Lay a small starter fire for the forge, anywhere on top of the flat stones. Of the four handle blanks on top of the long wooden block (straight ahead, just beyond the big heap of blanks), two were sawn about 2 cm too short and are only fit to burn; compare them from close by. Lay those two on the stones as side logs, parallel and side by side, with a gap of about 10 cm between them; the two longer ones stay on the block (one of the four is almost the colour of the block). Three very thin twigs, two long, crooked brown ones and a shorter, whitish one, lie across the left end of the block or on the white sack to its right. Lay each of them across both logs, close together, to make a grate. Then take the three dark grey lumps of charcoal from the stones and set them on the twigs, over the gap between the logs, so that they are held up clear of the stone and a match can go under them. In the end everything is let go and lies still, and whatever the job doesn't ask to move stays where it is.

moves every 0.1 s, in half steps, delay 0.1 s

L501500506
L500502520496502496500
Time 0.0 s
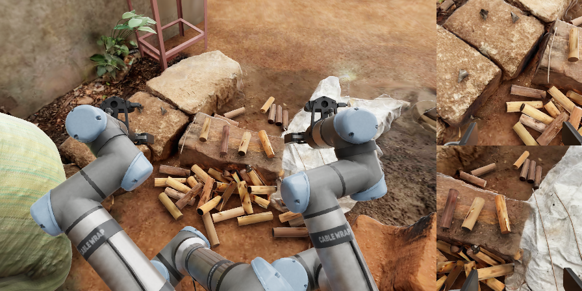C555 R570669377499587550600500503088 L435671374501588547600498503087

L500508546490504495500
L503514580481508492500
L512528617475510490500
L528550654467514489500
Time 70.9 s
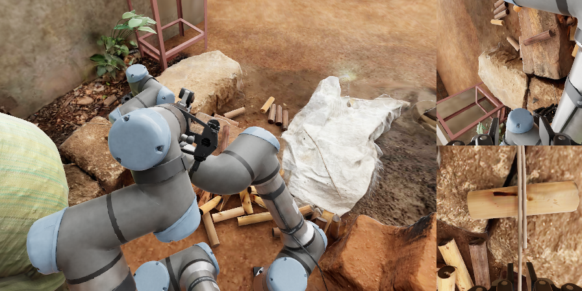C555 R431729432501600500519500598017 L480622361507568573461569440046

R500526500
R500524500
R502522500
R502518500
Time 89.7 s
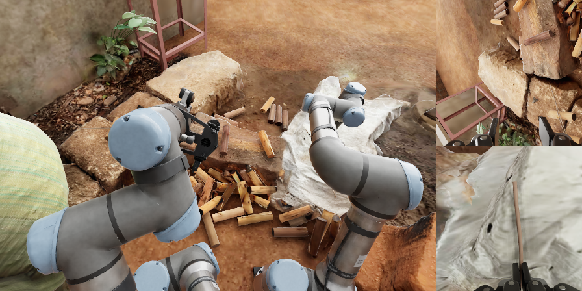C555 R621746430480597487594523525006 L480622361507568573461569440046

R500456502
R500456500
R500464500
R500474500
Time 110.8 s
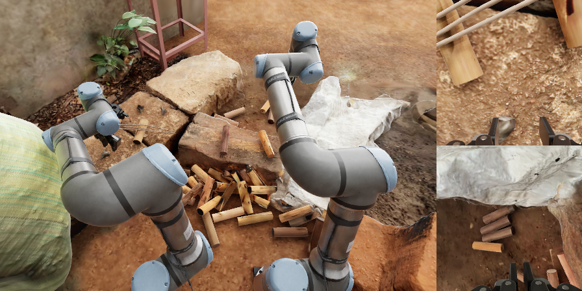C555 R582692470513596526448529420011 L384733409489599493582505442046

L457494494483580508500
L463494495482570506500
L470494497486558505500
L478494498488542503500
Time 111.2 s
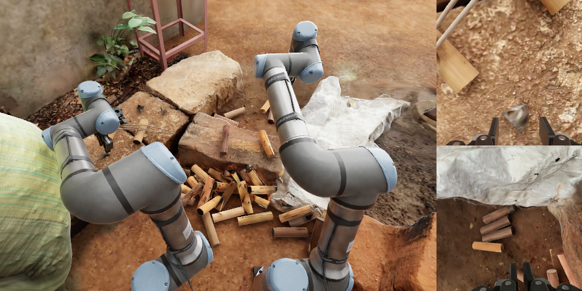C555 R582692470513596526448529420011 L380732408484598490562502422046

L486494499492528503500
L490496499496516500500
L494496501498508500500
hold
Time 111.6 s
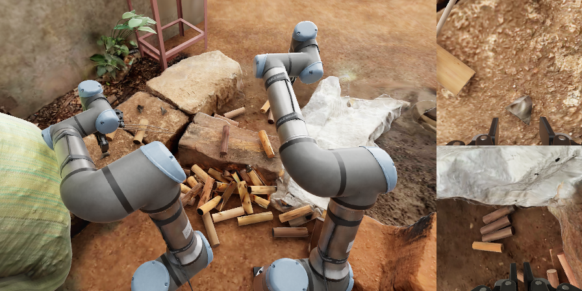C555 R582692470513596526448529420011 L379732408482598489553500415046

hold
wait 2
L498518500
L500556498496500504500
L502574498497500506500
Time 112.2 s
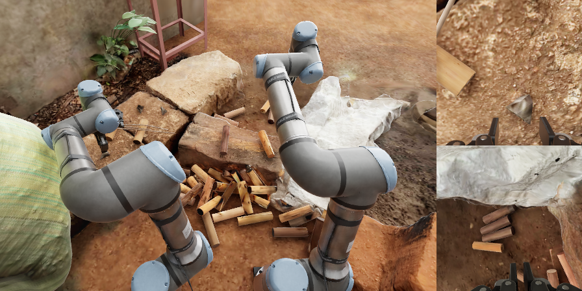C555 R582692470513596526448529420011 L378733408482598489553500415046

L502568496497500506500
L504548498
L504528498
L504516500
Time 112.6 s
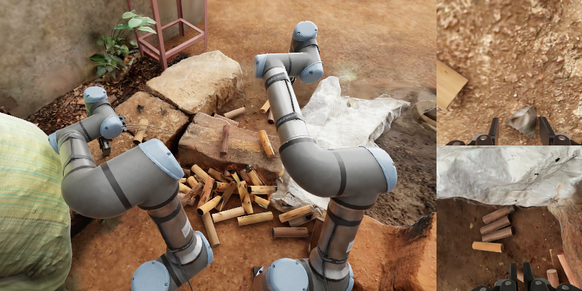C555 R582692470513596526448529420011 L378740408480597487553500415046

L504508500
L504506500
L502504500
hold
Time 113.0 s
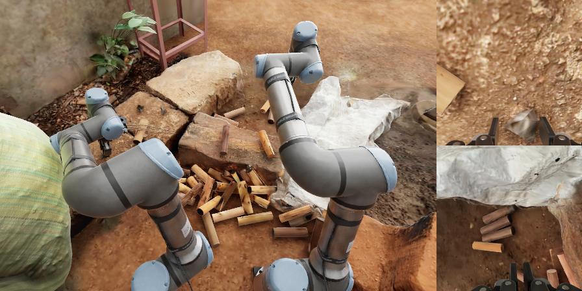C555 R582692470513596526448529420011 L378741408479597487553500415046

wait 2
L502502500500500500460
L502502500500500500460
L502502500500500500460
hold
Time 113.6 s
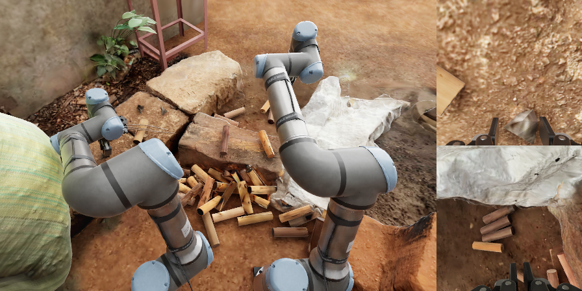C555 R582692470513596526448529420011 L378741408479597487553500415034

L502500500500500500465
L502500500500500500465
L500498500500500500465
hold
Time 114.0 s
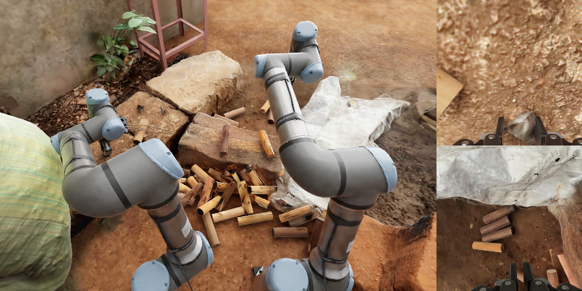C555 R582692470513596526448529420011 L379741408479597487553500415035

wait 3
L498488500
L498476500
L498464500
L498456500
L498452500
L498454500
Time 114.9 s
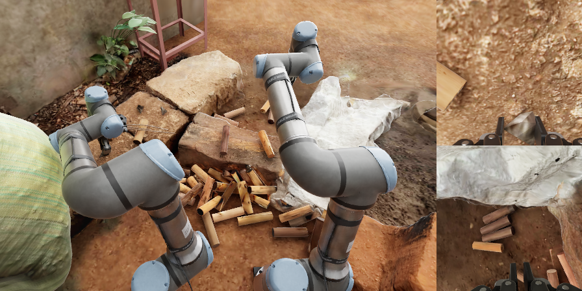C555 R582692470513596526448529420011 L379737408479597487553500415035

L498452500
L500452500
L500460500
L500470500
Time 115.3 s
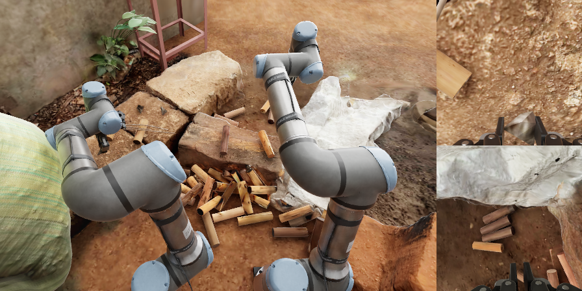C555 R582692470513596526448529420011 L379732408479597487553500415035

L498482500
L498490500
L498494502
L498496502
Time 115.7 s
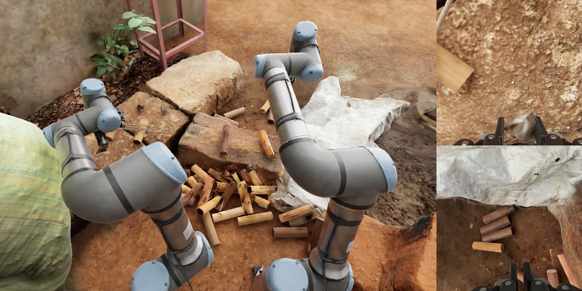C555 R582692470513596526448529420011 L379730408479597487553500415035

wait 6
L505496516500496498490
L519490559500488498490
L542482615500476498490
L573476666500466498490
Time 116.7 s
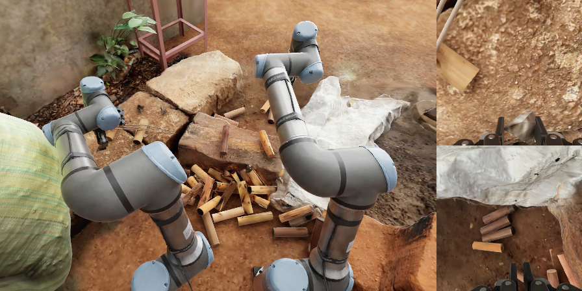C555 R582692470513596526448529420011 L379729412480597487555500417035

L600476696500458500490
L614480695500456500490
L603486660500464500490
L576494608500474500490
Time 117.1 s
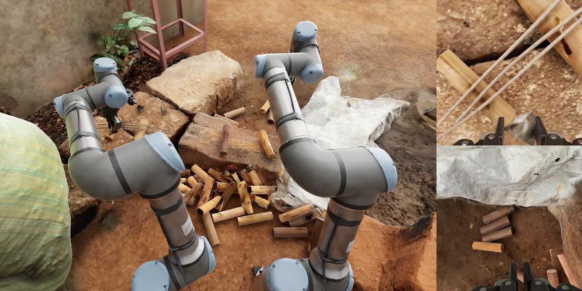C555 R582692470513596526448529420011 L390725435483597484568500427035

L550498564500484500490
L527500534500492500490
L515502515
L509502507
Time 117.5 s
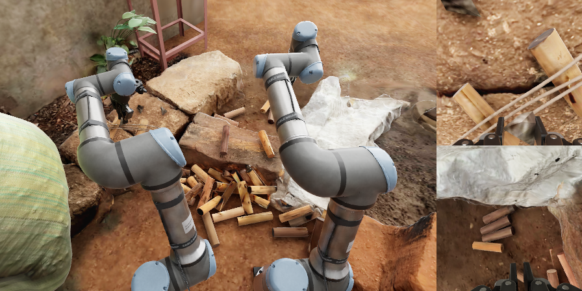C555 R582692470513596526448529420011 L396725442484597483573500432035

L504502504
L504502502
L502504502
L502504500
L502504500
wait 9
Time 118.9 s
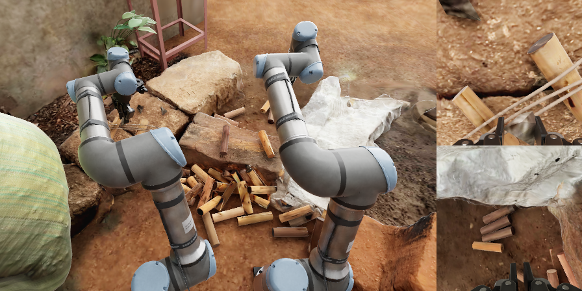C555 R582692470513596526448529420011 L397725442484597483573500432035

hold
L500510502
L500522502
L500528502
L500530502
L500530502
L500522502
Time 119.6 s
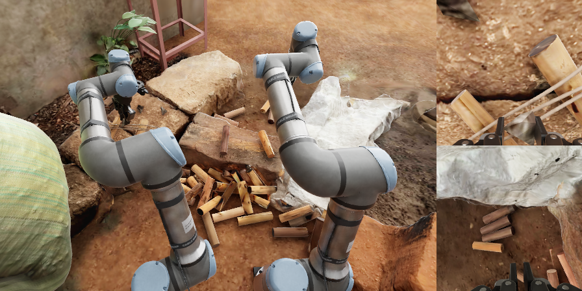C555 R582692470513596526448529420011 L397729443484597483573500432035

L500514500
L500508500500500500514
L500504500500500500507
L500502500500500500507
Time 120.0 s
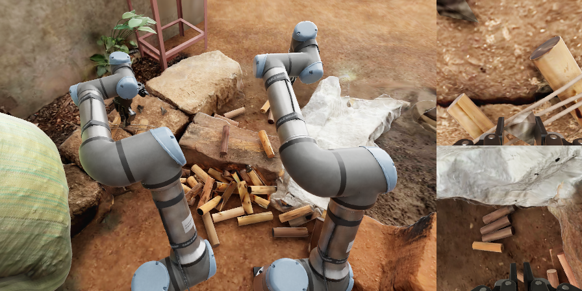C555 R582692470513596526448529420011 L397730443484597483573500432035

L500500500500500500507
L500500500500500500505
hold
hold
